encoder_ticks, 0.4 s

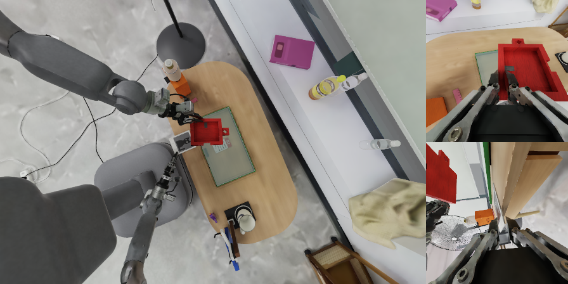R joints -65 79 -41 45 112 15 -51, 218 119 5, 68 72 -17, -12 -12 -99, 20. L joints 53 -25 23 -112 -69 13 -20, 417 206 180, 61 -33 -72, -32 -94 15, 14. Camera 411 54 841, 2 6 -100, 93 -37 0
1305,2944,1582,2564,3326,2221,1473,20,2650,1764,2305,776,1264,2199,1825,14

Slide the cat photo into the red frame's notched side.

1305,2942,1581,2565,3324,2222,1474,0,2650,1764,2305,776,1264,2199,1826,0
